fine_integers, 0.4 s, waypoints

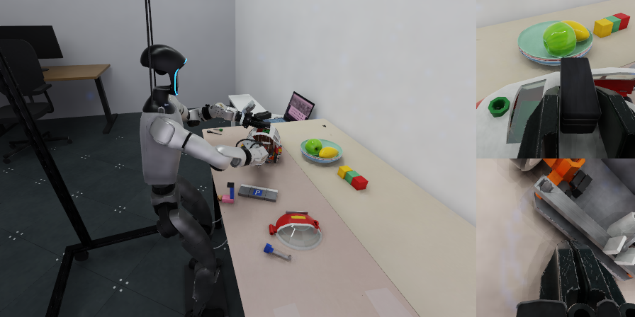R 354 2 15, 17 69 -71, 92 14 36, 0. L 411 107 143, 87 -42 -25, -44 -90 -2, 24. Camera 69 -845 587, 20 83 -53, 97 -23 0
35400,153,1550,-15879,-21298,-10186,0,41110,10700,14306,22392,-5336,17374,2393

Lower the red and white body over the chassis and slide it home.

35425,242,1559,-15883,-21271,-10236,0,40477,9436,14202,22111,-5598,17105,0
